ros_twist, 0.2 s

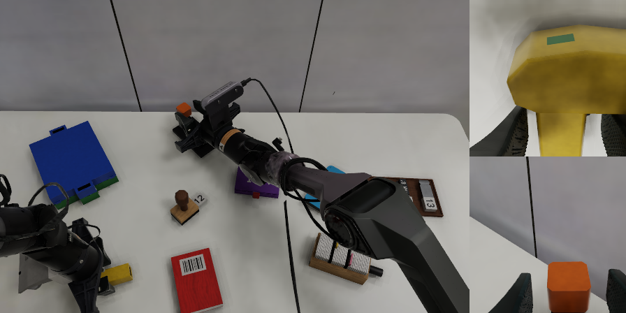R 576 109 75, 74 66 -14, 66 -75 1, 44. L 230 248 20, 6 -17 -98, 95 30 1, 45. Camera -2 20 688, 59 -1 -80, -2 -100 0

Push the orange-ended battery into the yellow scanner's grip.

right_twist: {linear: {x: 0.023, y: 0.018, z: -0.006}, angular: {x: 0.00, y: 0.00, z: 0.00}}
right_gripper: {position: 0.044}
left_twist: {linear: {x: -0.001, y: 0.000, z: 0.003}, angular: {x: 0.00, y: 0.00, z: 0.00}}
left_gripper: {position: 0.044}
